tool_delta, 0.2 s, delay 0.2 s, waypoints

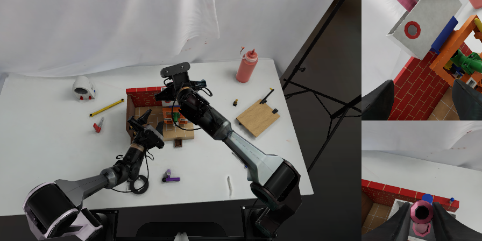R -23 623 428, -24 63 74, 95 -1 31, 23. L -103 742 356, 32 22 92, 61 69 -38, 61. Camera 940, -1 91 42, 100 1 0

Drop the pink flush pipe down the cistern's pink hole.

R487499516500500501477 L500500500500500499501
